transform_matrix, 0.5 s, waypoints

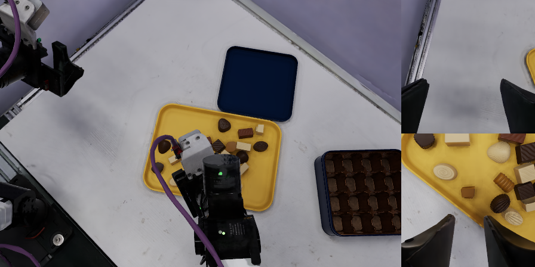R 299 54 87, 17 54 -82, 94 -34 -3, 34. L 285 420 204, 80 17 -57, 22 -97 2, 86. Camera 247 -6 762, 19 20 -96, 68 -73 -2
right matrix: 0.297 0.939 0.171 0.299 0.767 -0.341 0.544 0.054 0.569 -0.030 -0.822 0.087; gripper: 0.034
left matrix: 0.549 0.225 0.805 0.285 0.143 -0.974 0.174 0.420 0.823 0.020 -0.567 0.204; gripper: 0.086

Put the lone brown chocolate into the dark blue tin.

right matrix: 0.227 0.963 0.147 0.300 0.790 -0.271 0.550 0.073 0.570 -0.009 -0.822 0.072
left matrix: 0.505 0.199 0.840 0.292 0.106 -0.980 0.169 0.420 0.857 0.004 -0.516 0.223
